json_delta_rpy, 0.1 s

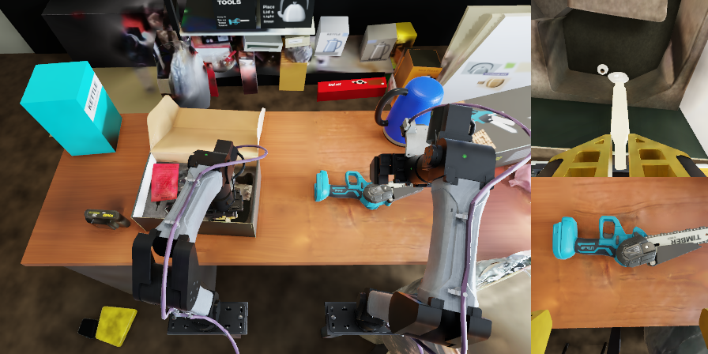R 276 -256 304, 45 1 -89, -2 -100 -2, 93. L 248 160 128, -5 -1 -100, 7 -100 1, 6. Camera -83 35 923, 49 2 -87, 0 -100 -2

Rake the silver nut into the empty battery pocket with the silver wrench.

{"left": {"position": {"x": 0.1, "y": 1.5, "z": -0.1}, "grip": 0.00}}
